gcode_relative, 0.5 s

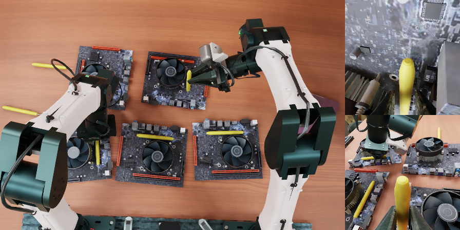R 402 -47 155, -19 92 -35, 98 14 -14, 10. L 245 222 24, -38 18 -91, 14 -96 -25, 18. Camera 148 1 863, 21 0 -98, 4 -100 1

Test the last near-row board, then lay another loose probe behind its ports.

T1 G91 G1 X0.0 Y0.0 Z0.0 A0.0 B0.0 C0.0 S0.0
T2 G91 G1 X3.8 Y-1.8 Z26.3 A-1.1 B-4.2 C0.1 S17.2
